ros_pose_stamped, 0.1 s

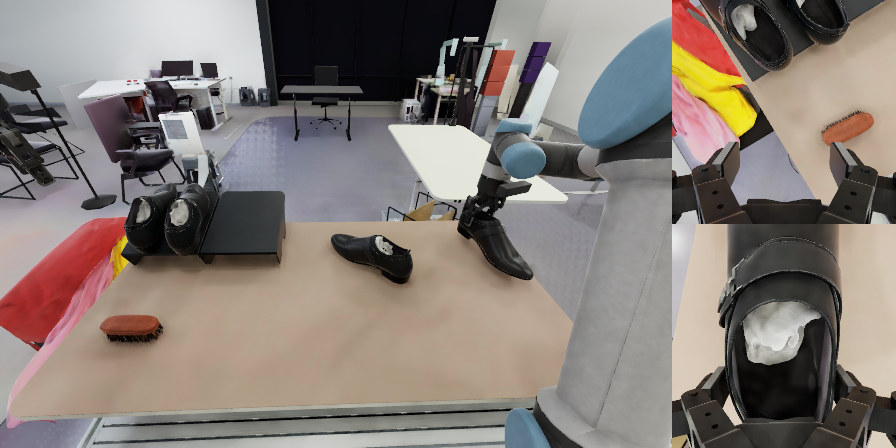R 659 -468 93, -1 0 -100, -32 95 0, 73. L 443 542 359, 15 -1 -99, -51 -86 -6, 66. Camera -21 10 573, 81 -3 -59, -3 -100 1
right_pose: {position: {x: 0.6593, y: -0.4685, z: 0.0929}, orientation: {x: 0.164, y: -0.986, z: 0.000, w: 0.005}}
right_gripper: {position: 0.0734}
left_pose: {position: {x: 0.4428, y: 0.5420, z: 0.3587}, orientation: {x: -0.961, y: 0.267, z: -0.072, w: 0.014}}
left_gripper: {position: 0.0661}

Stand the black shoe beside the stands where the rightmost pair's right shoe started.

right_pose: {position: {x: 0.6379, y: -0.5178, z: 0.0868}, orientation: {x: 0.039, y: -0.999, z: 0.002, w: 0.001}}
right_gripper: {position: 0.0331}
left_pose: {position: {x: 0.4429, y: 0.5420, z: 0.3588}, orientation: {x: -0.961, y: 0.267, z: -0.072, w: 0.014}}
left_gripper: {position: 0.0660}
